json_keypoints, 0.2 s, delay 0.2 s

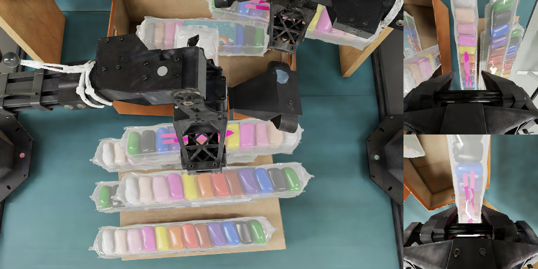R 215 -162 243, 36 -13 -93, 90 -23 38, 39. L -7 -16 261, -1 -8 -100, -100 -5 1, 64. Camera -157 -17 795, 27 1 -96, 1 -100 -1
{"right": {"points": [171.7, -147.0, 354.2, 188.0, -155.4, 232.0, 241.2, -168.8, 254.3]}, "left": {"points": [-5.7, -6.2, 380.9, -48.5, -17.8, 261.7, 35.5, -13.6, 260.8]}}

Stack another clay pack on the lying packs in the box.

{"right": {"points": [210.4, -106.5, 335.7, 249.9, -121.2, 222.9, 267.8, -123.9, 231.3]}, "left": {"points": [-7.1, -10.7, 390.3, -49.9, -17.0, 270.7, 34.2, -12.0, 270.0]}}
